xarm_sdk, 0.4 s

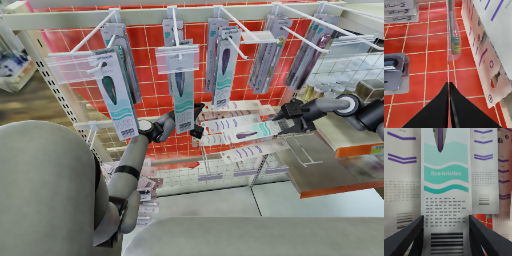R 504 -224 855, 19 58 -79, 90 22 37, 46. L 609 27 857, 60 -80 -1, 7 7 -99, 1. Base. Camera 62 60 1305, 69 0 -72, 1 -100 0
right.set_servo_cartesian([503.7, -223.8, 855.2, 154.7, -28.9, 116.7])
right.set_gripper_position(430)
left.set_servo_cartesian([608.9, 27.2, 857.0, -90.6, 5.7, -142.9])
left.set_gripper_position(10)
base.move(0.0, 0.0, 0.0)

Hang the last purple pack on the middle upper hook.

right.set_servo_cartesian([489.1, -226.9, 857.3, 154.9, -28.9, 116.6])
right.set_gripper_position(388)
left.set_servo_cartesian([608.9, 27.0, 857.0, -90.6, 5.7, -142.9])
left.set_gripper_position(0)
base.move(-0.2, 0.0, 0.0)
